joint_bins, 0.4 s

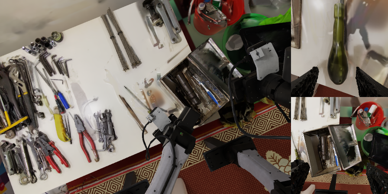R joints -13 78 99 -84 -7 -13, 279 -268 301, 47 2 -88, 3 -100 0, 94. L joints -56 105 69 -53 -9 -78, 206 -25 29, 15 8 -99, 37 -93 -2, 62. Camera 295 22 874, 6 -3 -100, -40 -92 0

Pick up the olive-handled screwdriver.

128 128 128 128 128 128 255 128 128 128 128 128 128 170
